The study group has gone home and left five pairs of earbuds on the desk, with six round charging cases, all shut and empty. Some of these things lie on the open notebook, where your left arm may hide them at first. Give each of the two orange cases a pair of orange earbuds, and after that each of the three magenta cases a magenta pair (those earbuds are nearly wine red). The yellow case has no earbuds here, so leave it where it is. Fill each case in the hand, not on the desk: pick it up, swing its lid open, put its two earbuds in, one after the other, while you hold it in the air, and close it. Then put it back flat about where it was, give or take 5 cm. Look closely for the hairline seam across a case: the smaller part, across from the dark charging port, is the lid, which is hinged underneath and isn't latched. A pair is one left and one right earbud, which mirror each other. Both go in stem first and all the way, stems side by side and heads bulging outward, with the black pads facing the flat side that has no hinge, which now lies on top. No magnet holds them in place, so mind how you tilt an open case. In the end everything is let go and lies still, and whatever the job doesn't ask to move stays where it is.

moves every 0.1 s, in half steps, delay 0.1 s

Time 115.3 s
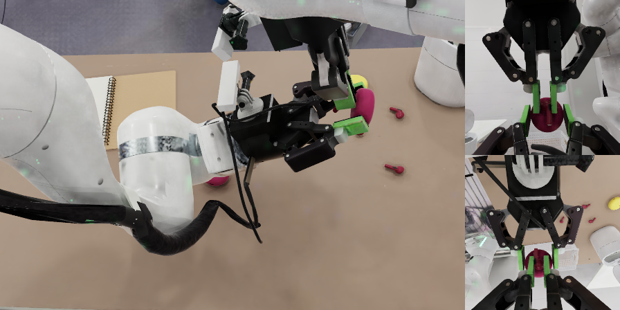C552 R527604353534594495517499598016e585545270 L533605352586452485483500401049e426551295

R507492498
R511488497
R513488495
R515490495
R515494495
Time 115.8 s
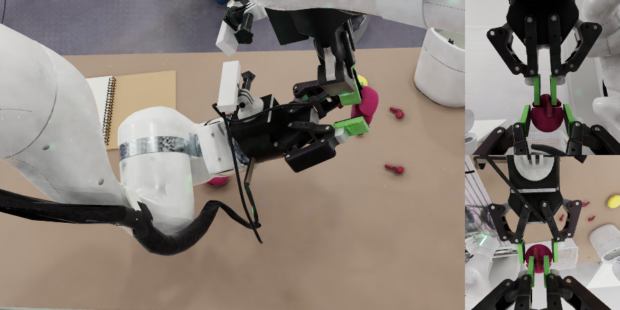C552 R529601352533594495517499599016e586544269 L533605352586452485483500401049e426551295

R516490498
R517486499
R521486501
R524490501
R527496501
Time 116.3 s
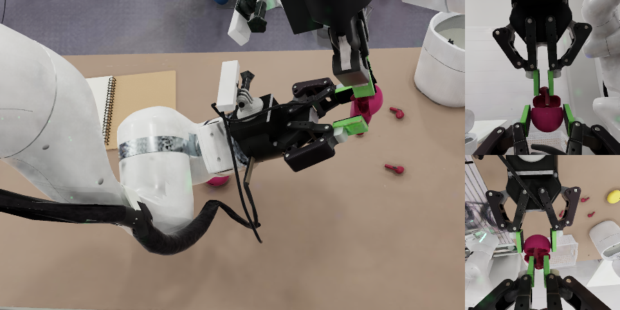C552 R533598353533594494517500598016e587544268 L533605352586452485483500401049e426551295

R530500500
R521500504498494482490
R514498505494490462490
R482498508493488452490
R466494512491488454490
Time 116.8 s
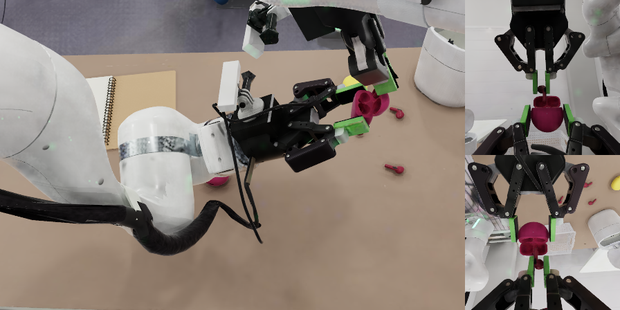C552 R537599353554584494511500599016e583546271 L533605352586452485483500401049e426551295

R476490508496494475490
R493490502500500492490
R507492501
R506498497
R497506497
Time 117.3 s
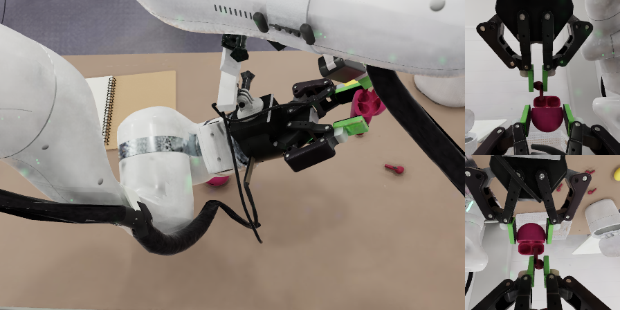C552 R534597354563577494509500600016e573553278 L533605352586452485483500401049e425551295

R499502499
R500500500
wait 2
R499506499
R499512499499498501490
R499516499
R499514499
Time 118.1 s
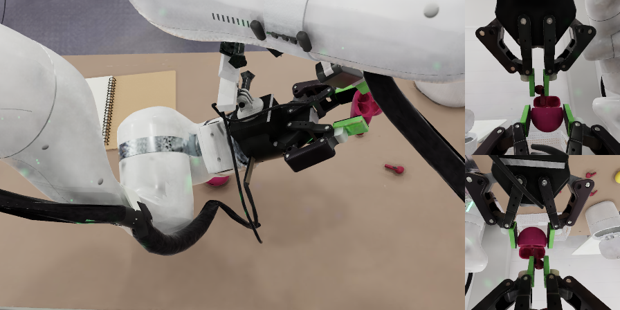C552 R534599354563577494508501600016e573553278 L533605352586452485483500401049e425551295

R496508499
R490506496
R491508497
R493510499
R500510500
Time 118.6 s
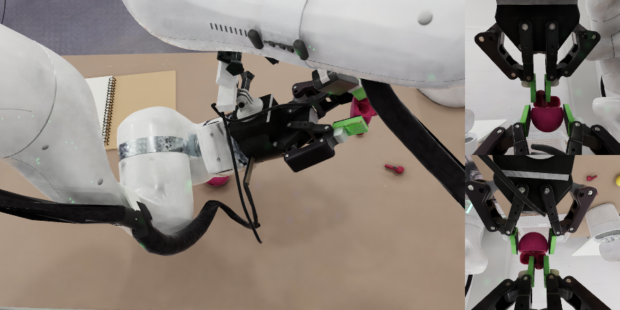C552 R533601354563577494508501600016e573553278 L533605352586452485483500401049e425551295

R504508498
R503508500
R500508500
R497504500
hold
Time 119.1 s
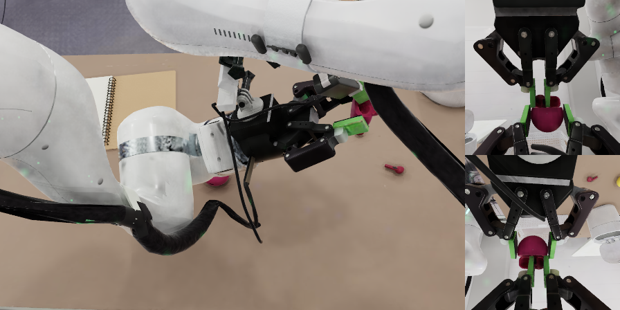C552 R533602354563577494508501600016e574553278 L533605352586452485483500402049e425551295

hold
hold
R499502499501500501514
R499500499500500500506
R501498499500500500506
R501496501
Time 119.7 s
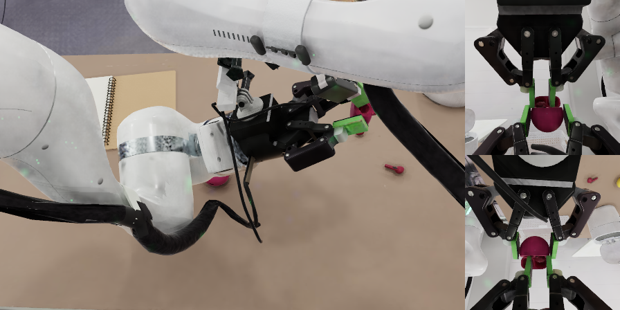C552 R533602354563578494508501600021e574552277 L533605352586452485483500401049e425551295

R503486503502500507500
R503474500502500516500
R514478497501500520506
R527490495501500517506
R547512506502498530500
